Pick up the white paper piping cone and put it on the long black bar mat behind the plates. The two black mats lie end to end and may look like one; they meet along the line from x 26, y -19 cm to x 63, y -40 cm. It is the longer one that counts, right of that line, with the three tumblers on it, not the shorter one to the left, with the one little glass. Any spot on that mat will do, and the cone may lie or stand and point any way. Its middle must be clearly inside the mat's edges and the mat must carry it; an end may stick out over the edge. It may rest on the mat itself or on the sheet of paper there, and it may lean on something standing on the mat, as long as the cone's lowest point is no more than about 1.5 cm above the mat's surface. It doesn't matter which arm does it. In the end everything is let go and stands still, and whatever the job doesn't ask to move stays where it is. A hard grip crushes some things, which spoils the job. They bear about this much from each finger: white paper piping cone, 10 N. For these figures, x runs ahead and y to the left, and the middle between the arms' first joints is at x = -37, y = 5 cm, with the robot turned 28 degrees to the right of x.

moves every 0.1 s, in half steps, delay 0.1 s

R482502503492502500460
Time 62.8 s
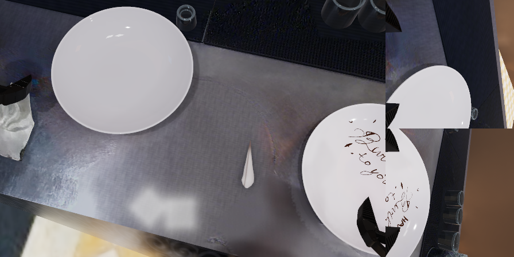C571 R591692289491527596600499509095e563716170 L413697353547558567582499443095e384699246

R466502506484504501460
R433496513474504499464
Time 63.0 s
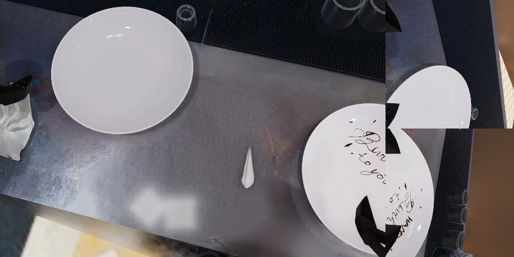C571 R589694289493532594600500508083e565717173 L413697353547558567582499443095e384699246

R416496508474502497480e652468584
R444500507472504493494e682424541
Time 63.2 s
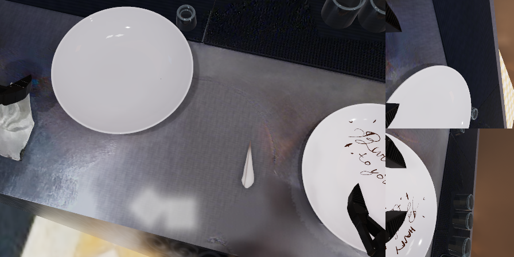C571 R583694291492537593600503507058e571717179 L413697353547558567582499443095e384699246

R422512504456508494500e749338519
R394516499440512497500e789266556
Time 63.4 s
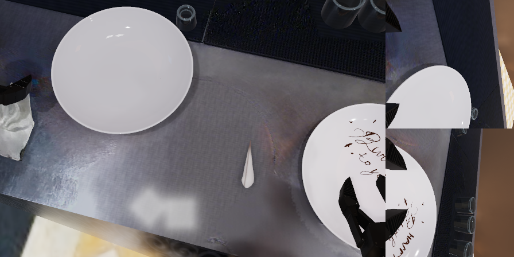C571 R579693294493539592600501507055e580714181 L413697353547558567582499443095e384699246

R369538493420518502500e792200617
R367576481398528505500e734226702
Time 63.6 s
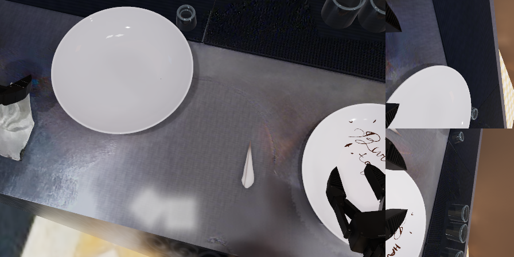C571 R569687298489538592599499512055e595706184 L413697353547558567582499443095e384699246

R392624465376542498500e647278759
R422652460365550487500e590258774
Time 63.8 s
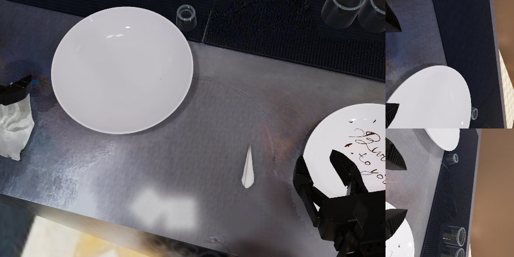C571 R553683301481543589598507517055e608694195 L413697353547558567582499443095e384699246

R444662459360552473500e548238774
R458672460358554463500e506232770
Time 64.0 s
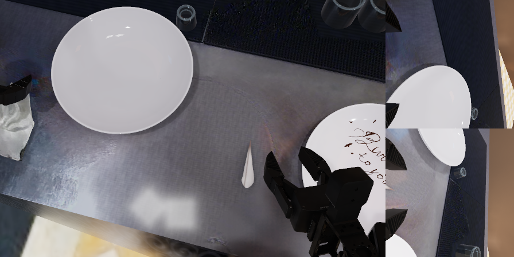C571 R540684302475552582597517519055e613687210 L413697353547558567582499443095e384699246

R492670464365554453500e484250737
R518664469377554444500e466270704
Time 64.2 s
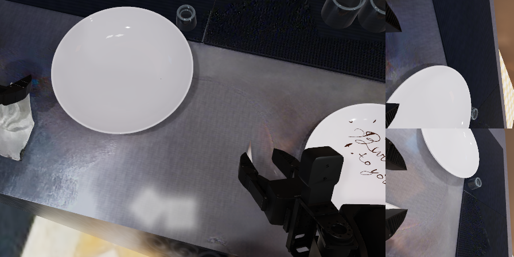C571 R529688301471565571596524517055e614680223 L413697353547558567582499443095e384699246

R553638475401550441500e468304652
R573606482429542443500e475344601
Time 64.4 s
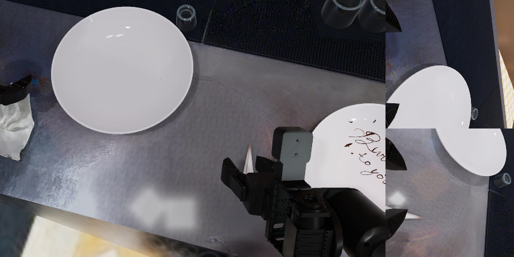C571 R524696300478581554597522507055e613670236 L413697353547558567582499443095e384699246

R574564492458532456500e483392555
R544522502485516479500e493450520
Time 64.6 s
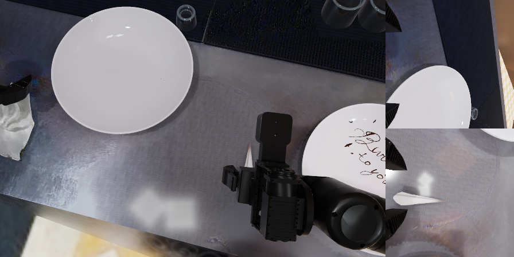C571 R530705298497593538600506493055e611658244 L413697353547558567582499443095e384699246

R512504501498504494500
hold
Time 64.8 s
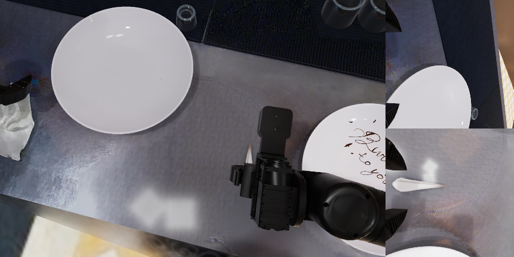C571 R533707298504594534599500488055e610654246 L413697353547558567582499443095e384699246

hold
hold
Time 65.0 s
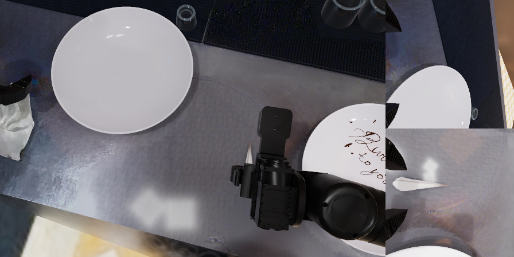C571 R534707298504594534599500488055e610654246 L413697353547558567582499443095e384699246

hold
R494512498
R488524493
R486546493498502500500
